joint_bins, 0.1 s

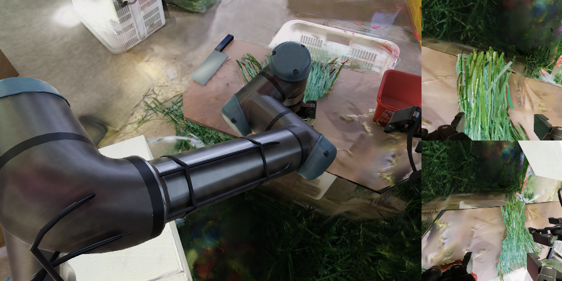R joints 50 -122 129 -112 -58 -11, 421 -302 297, 52 26 -81, 28 84 45, 71. L joints 41 -64 93 -135 -77 -38, 601 -95 144, 35 -6 -94, 16 99 0, 87. Camera 10 -2 853, 58 12 -81, 7 -99 -9

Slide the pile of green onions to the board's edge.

128 128 128 127 128 129 208 128 129 127 128 128 128 254
